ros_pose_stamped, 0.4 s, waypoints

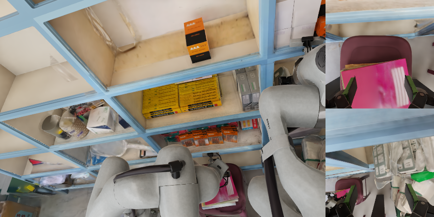R 346 -361 284, 48 1 -88, -3 -100 -3, 87. L 205 -12 -260, 34 2 -94, 8 -100 1, 88. Camera -158 -197 1006, 51 34 -79, 10 -94 -33
right_pose: {position: {x: 0.3459, y: -0.3613, z: 0.2838}, orientation: {x: -0.969, y: 0.016, z: -0.247, w: 0.010}}
right_gripper: {position: 0.0875}
left_pose: {position: {x: 0.2048, y: -0.0125, z: -0.2600}, orientation: {x: -0.984, y: -0.038, z: -0.174, w: 0.004}}
left_gripper: {position: 0.0876}

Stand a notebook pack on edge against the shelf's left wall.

left_pose: {position: {x: 0.2560, y: -0.0050, z: -0.2903}, orientation: {x: -0.984, y: -0.040, z: -0.174, w: 0.004}}
